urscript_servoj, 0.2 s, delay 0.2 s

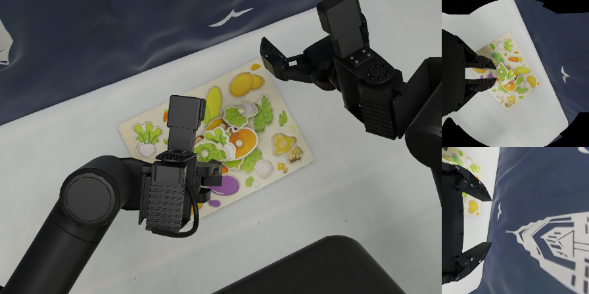R joints 1 -17 -8 -143 -48 83 -25, 473 -220 204, 79 12 -60, 15 -99 1, 108. L joints -30 26 -49 -113 117 64 82, 330 -9 90, 25 -27 -93, -50 -86 12, 26. Camera 141 32 1088, 20 -8 -98, -36 -93 0
servoj([0.0119, -0.2952, -0.1451, -2.4914, -0.8319, 1.4414, -0.4329]) # right
rq_move(0) # right
servoj([-0.5175, 0.4571, -0.8539, -1.9646, 2.0383, 1.1151, 1.4244]) # left
rq_move(193) # left

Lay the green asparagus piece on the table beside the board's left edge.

servoj([-0.5530, 0.4209, -0.8870, -1.8259, 1.8228, 1.1192, 1.1813]) # left
rq_move(194) # left
